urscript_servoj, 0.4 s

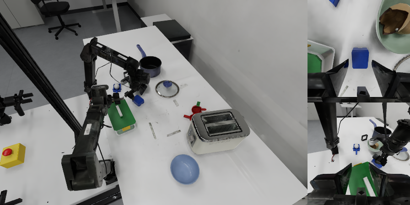R joints 74 66 50 -17 6 -4, 122 39 159, 32 77 -55, 94 -32 9, 46. L joints -40 107 88 -70 -1 -152, 277 79 49, 0 0 -100, 92 40 0, 66. Camera 123 -568 798, 24 58 -78, 92 -39 0
servoj([1.2951, 1.1570, 0.8684, -0.3052, 0.1112, -0.0702]) # right
rq_move(121) # right
servoj([-0.6898, 1.8708, 1.5357, -1.2213, -0.0148, -2.6580]) # left
rq_move(63) # left

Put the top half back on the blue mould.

rq_move(117) # right
servoj([-0.6901, 1.8825, 1.4825, -1.1484, -0.0159, -2.6578]) # left
rq_move(59) # left
